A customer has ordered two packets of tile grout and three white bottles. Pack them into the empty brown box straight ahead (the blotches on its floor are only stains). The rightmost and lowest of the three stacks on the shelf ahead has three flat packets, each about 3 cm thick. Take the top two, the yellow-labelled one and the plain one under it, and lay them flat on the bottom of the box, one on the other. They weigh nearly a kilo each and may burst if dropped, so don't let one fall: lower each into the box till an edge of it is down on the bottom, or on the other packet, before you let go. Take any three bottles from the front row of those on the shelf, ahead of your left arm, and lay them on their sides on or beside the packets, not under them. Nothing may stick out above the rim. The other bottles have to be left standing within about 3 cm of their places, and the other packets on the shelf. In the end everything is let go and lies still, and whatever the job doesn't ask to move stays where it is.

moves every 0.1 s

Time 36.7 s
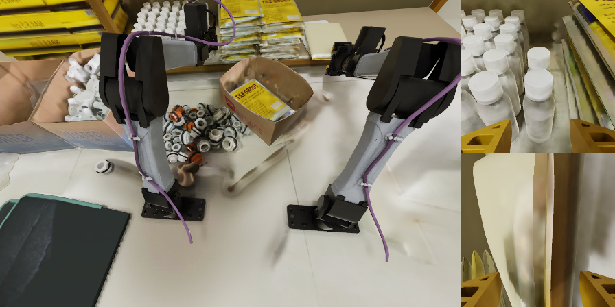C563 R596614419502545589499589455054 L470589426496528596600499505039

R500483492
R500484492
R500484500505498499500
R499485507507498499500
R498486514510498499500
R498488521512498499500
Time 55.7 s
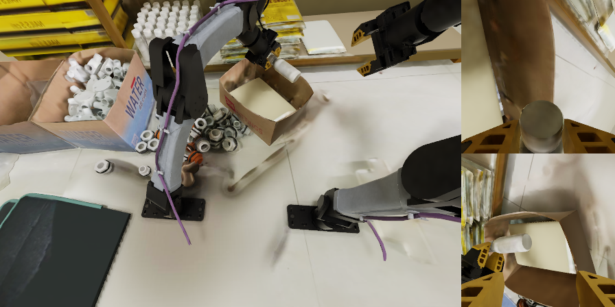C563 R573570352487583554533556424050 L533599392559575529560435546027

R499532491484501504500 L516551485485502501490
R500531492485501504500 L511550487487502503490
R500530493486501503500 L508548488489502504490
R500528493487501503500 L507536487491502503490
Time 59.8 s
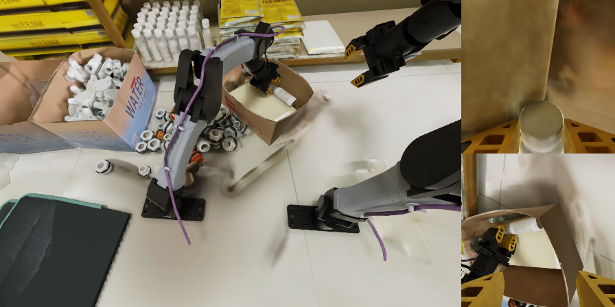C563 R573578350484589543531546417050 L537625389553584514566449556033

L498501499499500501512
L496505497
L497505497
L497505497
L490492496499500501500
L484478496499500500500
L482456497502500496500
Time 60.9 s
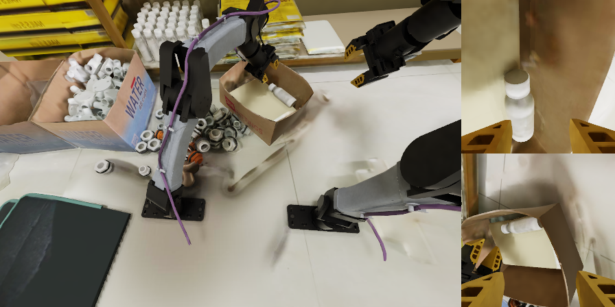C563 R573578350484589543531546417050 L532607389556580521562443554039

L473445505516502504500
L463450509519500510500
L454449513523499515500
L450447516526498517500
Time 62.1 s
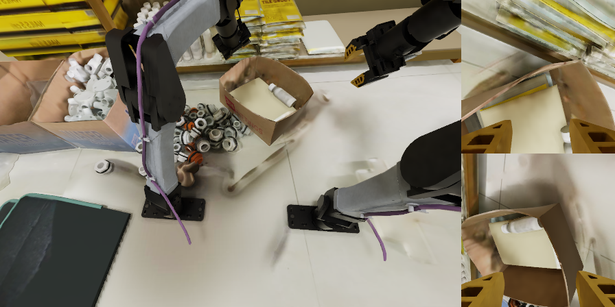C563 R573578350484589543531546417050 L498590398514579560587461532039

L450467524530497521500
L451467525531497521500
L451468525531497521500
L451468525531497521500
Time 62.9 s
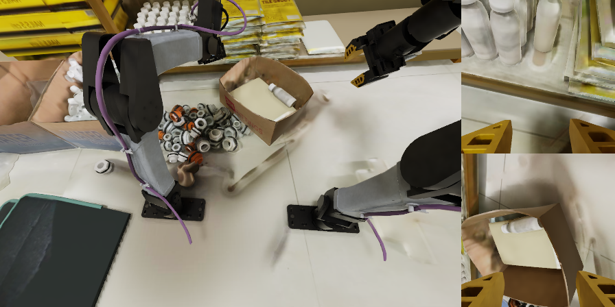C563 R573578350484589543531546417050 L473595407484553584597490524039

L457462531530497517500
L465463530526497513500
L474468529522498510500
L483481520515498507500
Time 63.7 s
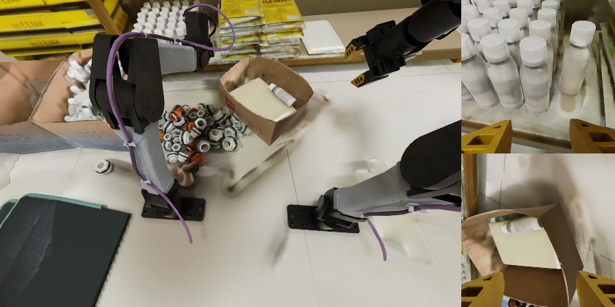C563 R573578350484589543531546417050 L462594418477533591597501525039

L491482516509499500500
L491480516509499500500
L493480516509499500500
L493482515508500500500
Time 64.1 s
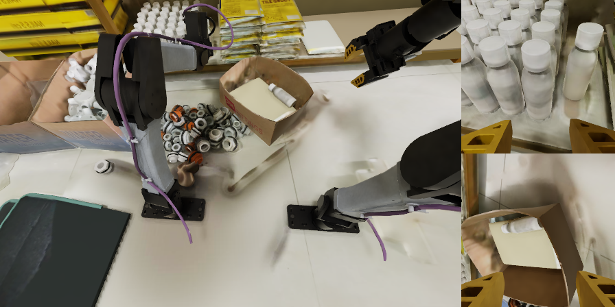C563 R573578350484589543531546417050 L461594421476533591597501526039

L494482512508500500500
L494481510508500500500
L495480508508500500500
L496479508508501500500
L496479508508501500500
L496479508508501500500
L496479508508500500500
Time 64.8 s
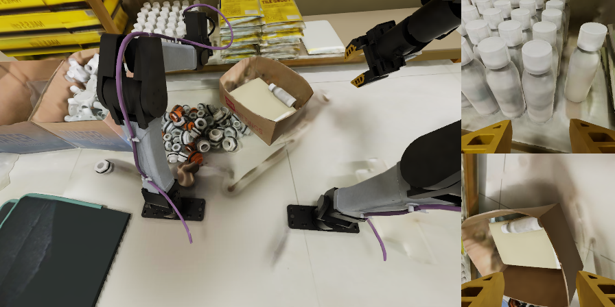C563 R573578350484589543531546417050 L460594421475532591597501526039

L496480508508500500500
L496482507507500499500
L498486505506501499500
L498487505505501499500
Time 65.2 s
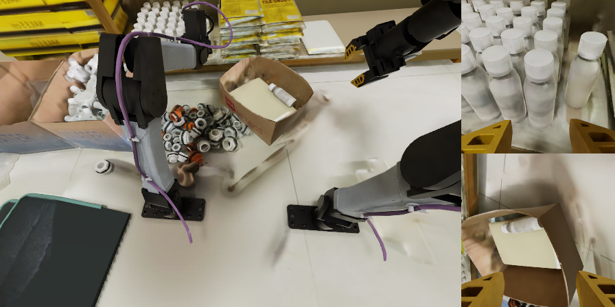C563 R573578350484589543531546417050 L460593422475531592597501526039

L498487505506501500500
L498487504505500500500
L498487504505500500500
L498488504505500499500
L498488504505501499500
L498488504505501499500
L498488504505501499500
L498488504505500500500
L498488504505500500500
L498488504505500500500
L499488504505501499500
L499488504505501499500
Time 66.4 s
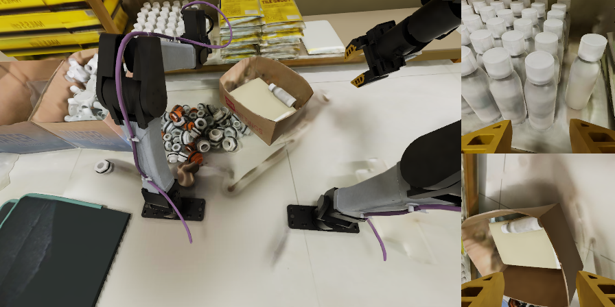C563 R573578350484589543531546417050 L460592422475530592597500526039

L499489504505500499500
L498490503504500500500
L498490503504500500500
L499491503504500500500
L499490503504500500500
L496492516505501499500
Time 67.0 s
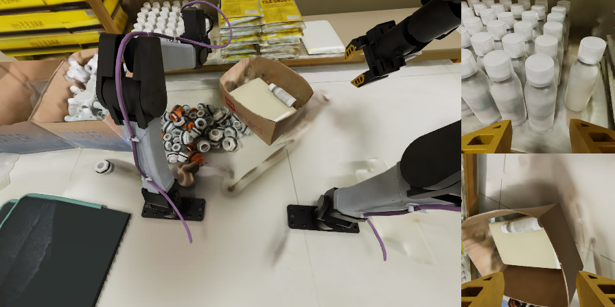C563 R573578350484589543531546417050 L460592423475529592597500526039

L492492528506501499500
L490493535507501499500
L490494533506501500500
L493494527506501500500
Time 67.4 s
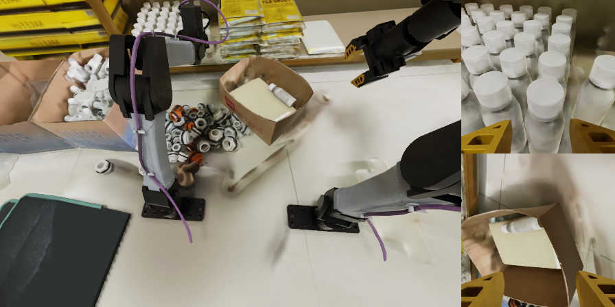C563 R573578350484589543531546417050 L456592433474526593596499527039

L496491523506502500500
L498491517505502500500
L498492513504501501500
L498493508504501501461
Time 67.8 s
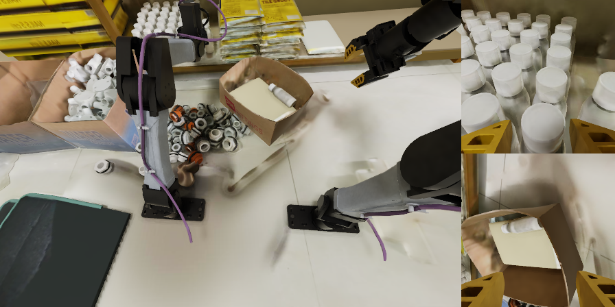C563 R573578350484589543531546417050 L456592438475523594596498526033

L499494505503501500461
L498495503502501500473
L498495503502501500474
L498495503502501500474
L499495502
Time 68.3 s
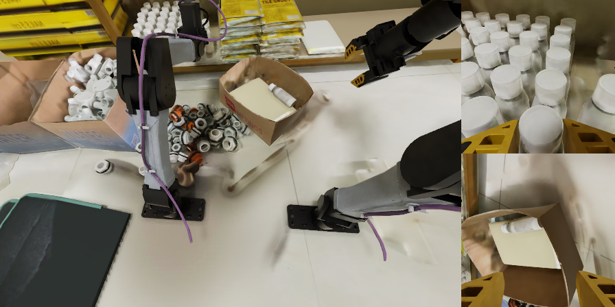C563 R573578350484589543531546417050 L456592438475523594597498526027

L500484497
L501474491
L505468479500501497490
L508461466497501495490
L509457457496501493490
L516459452494501489490
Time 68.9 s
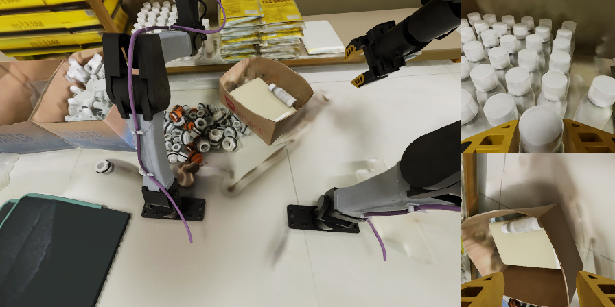C563 R573578350484589543531546417050 L456584431476527593596497526027

L524470451490502487490
L525485455488502487490
L529499458483503484490
L533504461480502482490
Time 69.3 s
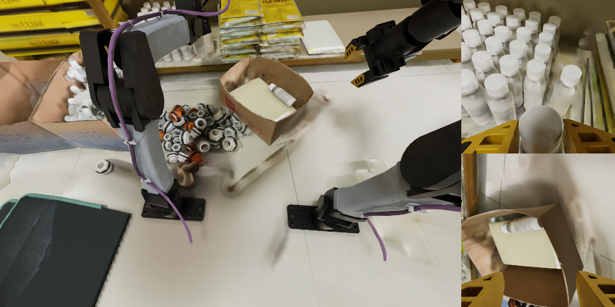C563 R573578350484589543531546417050 L463580421481540590596489525027

L537503463479502480490
L541495465480502478490
L541498466479502478490
L540507466477502478490
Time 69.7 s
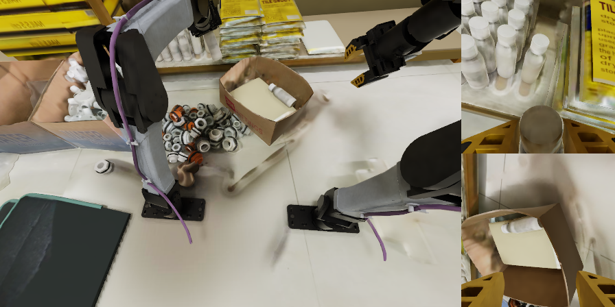C563 R573578350484589543531546417050 L475575414494556583593474524027

L541519467474502479490
L542529465472502479490
L544530464471502480490
L545526461472502480490
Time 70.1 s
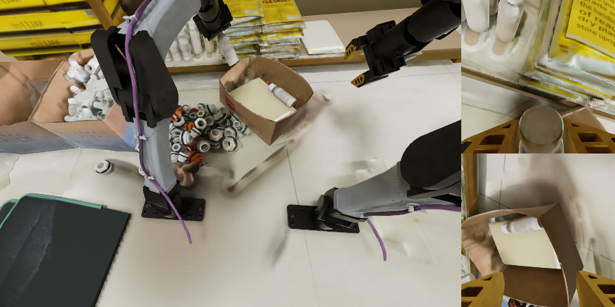C563 R573578350484589543531546417050 L487579408509572569588462529027

L533518469479501485490
L533517468480501485490
L534517468479501485490
L531514473482501487490
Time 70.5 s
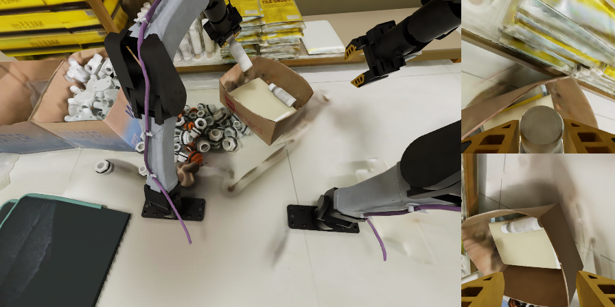C563 R573578350484589543531546417050 L496583402521580557582454534027

L535516470482502486490
L537518467481502486490
L534516470482501487490
L537519469481501486490
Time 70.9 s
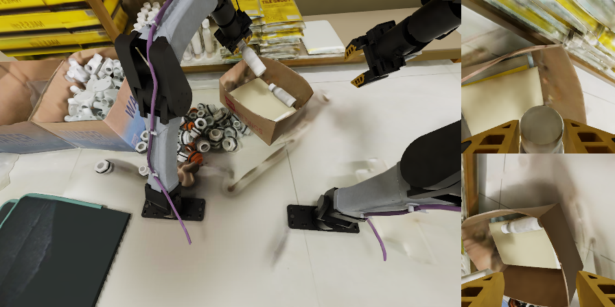C563 R573578350484589543531546417050 L506586396532583546577449539027

L540519468480502485490
L536515470482501486490
L537520469480502487490
L537527468478502488490
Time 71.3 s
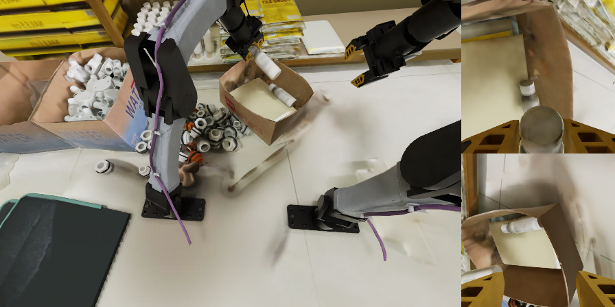C563 R573578350484589543531546417050 L516589390544583535570444544027

L535530468478502489490
L530538470479501493490
L525544473480500496490
L522545479482500497490
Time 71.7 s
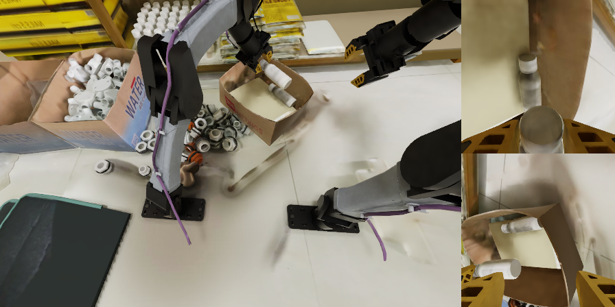C563 R573578350484589543531546417050 L524598384550584521567447552027

L515550485484500501490
L510550488486500503490
L506547490488500505490
L504535489491500504490
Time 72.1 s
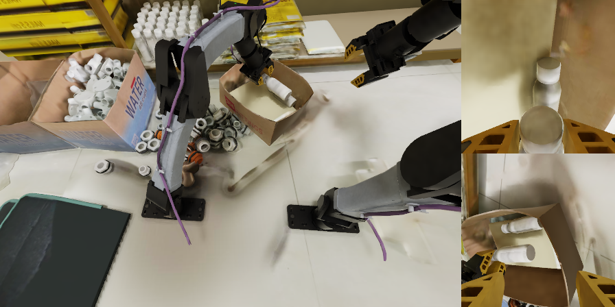C563 R573578350484589543531546417050 L527611383547587512569455557027

L503530489492500504490
L502526489493500504490
L501527490493499505490
L500529490493499505490
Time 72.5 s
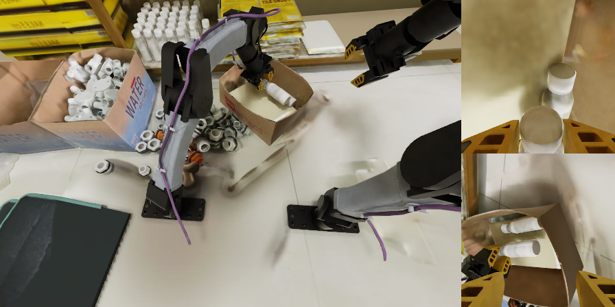C563 R573578350484589543531546417050 L527616383546588509570458558027

L500526491493499505490
L500523491494499505490
L499522491494499505490
L499519491495499505490
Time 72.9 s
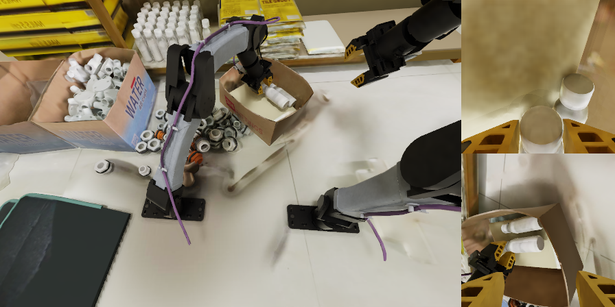C563 R573578350484589543531546417050 L527621383544590507571461559027

L499517491495500505490
L500515491495500504490
L500513491496500504490
L500508491496499503490
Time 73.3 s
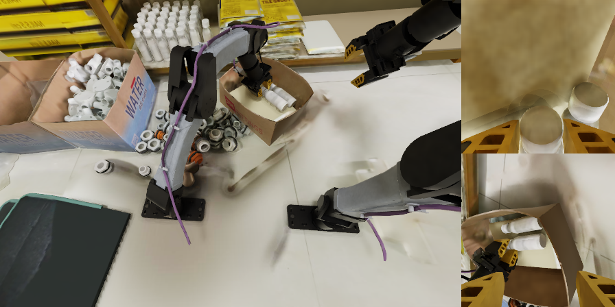C563 R573578350484589543531546417050 L527624382542590505571463560027

L500504492497499503490
L500504492497499503490
L500504492497500503490
L500504492497500503490
L500504492497500503490
L500505491497499503490
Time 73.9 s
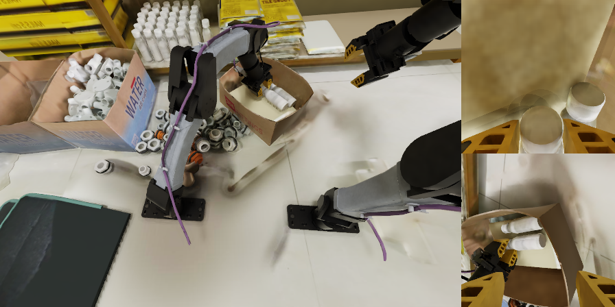C563 R573578350484589543531546417050 L527623383542590506571463560027

L500505490496499503490
L499506490496499503490
L499506491496500503490
L499506491496500503490
L499505491496500503490
L499505491496499503490
L499505490496499503490
L499506490496499503490
L499506490496500503490
L499506490496500503490
L499505490496500503490
L499505490496499503490
L499506490496499503490
L499506490496499503490
L499506490496500503490
L499506490496500503490
L499506490496500503490
L499506490496499503514
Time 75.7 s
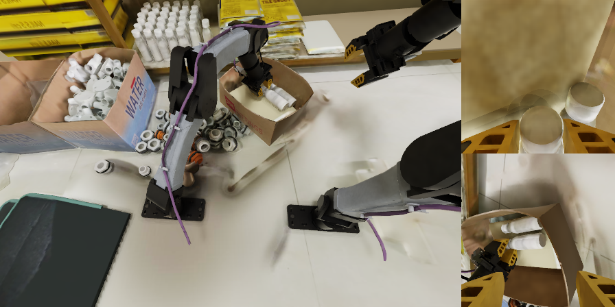C563 R573578350484589543531546417050 L527623383542590506571463560027

L499506490496499503513
L498505490496500503511
L497506491496500503500
L497505491496499503500
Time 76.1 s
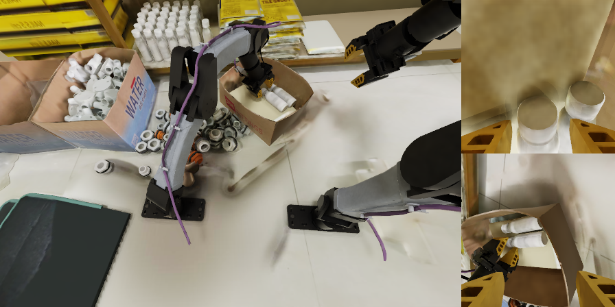C563 R573578350484589543531546417050 L528623383542590506571463560039

L497505492496499503500
L492492495498499501500
L487479498500500500500
L485458498502500497500
L485437496505500493500
L478421498511500493500
L482429496510501493500
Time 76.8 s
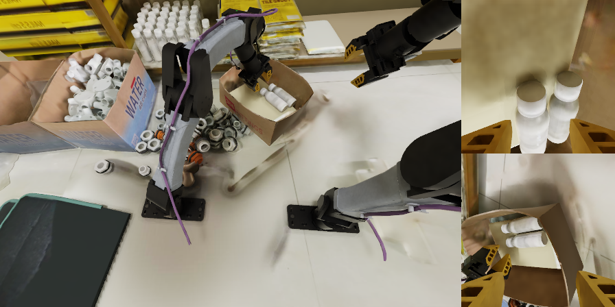C563 R573578350484589543531546417050 L524612384545589511569458559039

L478427495513502495500
L470446498514502503500
L460457502516501510500
L452463507518499516500
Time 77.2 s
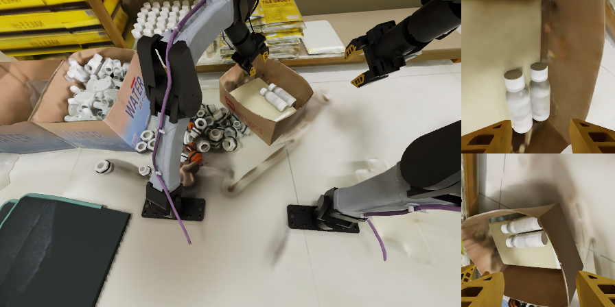C563 R573578350484589543531546417050 L518597386545586524570449551039

L448467510519498519500
L446470510520498521500
L445472510520498523500
L445472512521498523500
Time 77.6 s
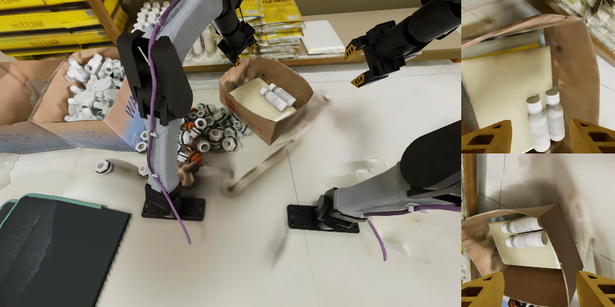C563 R573578350484589543531546417050 L505591390529587539577455544039

L446470516523498522500
L446471518524498522500
L447472520525498522500
L448473521526498522500
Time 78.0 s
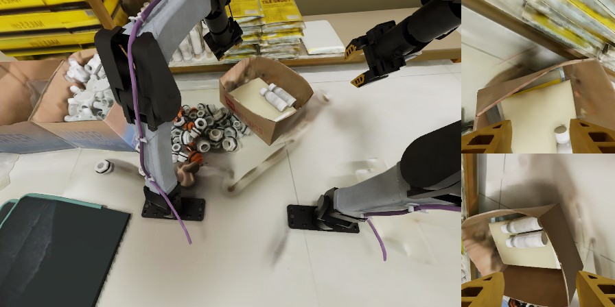C563 R573578350484589543531546417050 L492588394511583554585464538039

L449473523527498522500
L449475523528498521500
L449475524529498521500
L449475524530498521500
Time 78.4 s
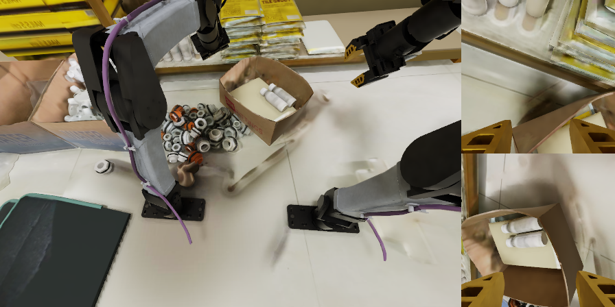C563 R573578350484589543531546417050 L478589399495573568592476532039

L451473525531498521500
L452471525531498521500
L452470525531497520500
L452469526532497520500
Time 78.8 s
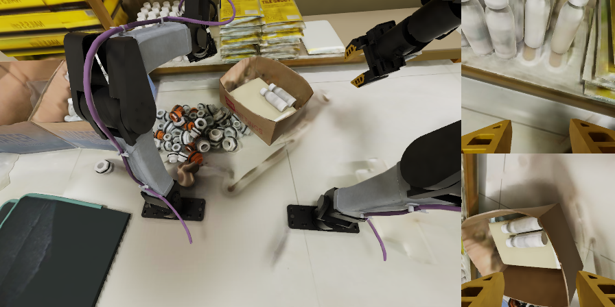C563 R573578350484589543531546417050 L465593405483556581595488528039

L452468527532497520500
L464466520527498515500
L471467522523498512500
L478475522518498509500
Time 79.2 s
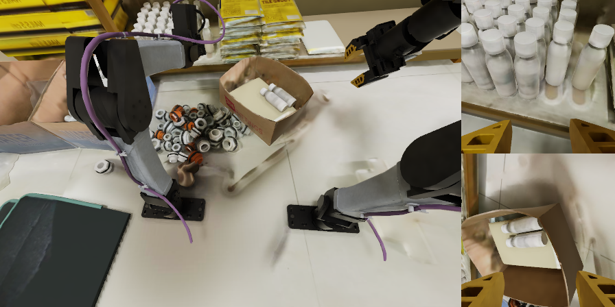C563 R573578350484589543531546417050 L455588412476536590596496527039

L479488522514498508500
L482498516509498506500
L486498514506498504500
L490492513506499502500
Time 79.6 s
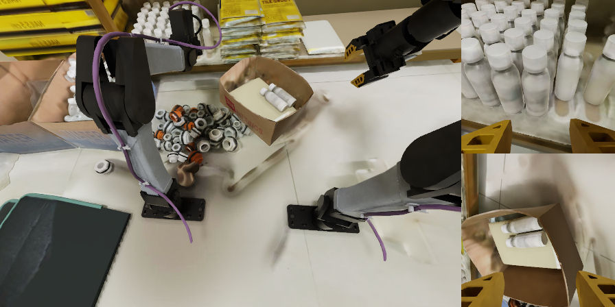C563 R573578350484589543531546417050 L451591417473531591596499528039

L492490513506499501500
L492489514506499501500
L493488513506499501500
L494488512506500500500
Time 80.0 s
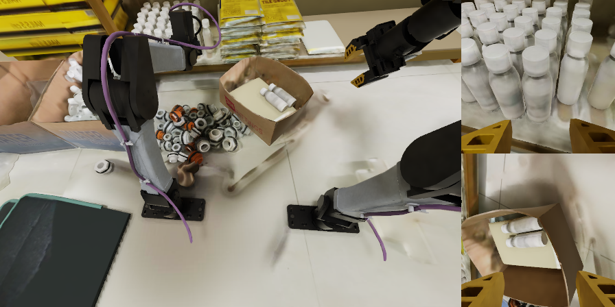C563 R573578350484589543531546417050 L450592420473531591596500529039

L494489512505500500500
L493489512505500500500
L494488510505500500500
L496489506505500500500
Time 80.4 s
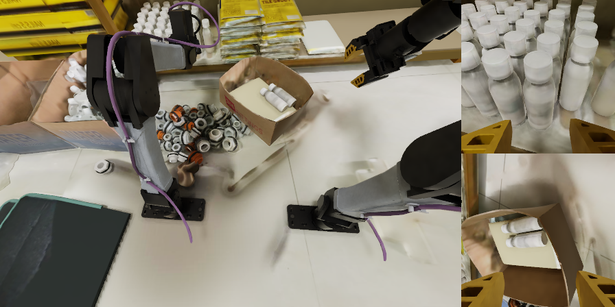C563 R573578350484589543531546417050 L449593422472530591595500530039

L497489504505501500500
L497489504505501500500
L497489504505501500500
L497489504504500500500
L497489503504500500500
L497490503504500500500
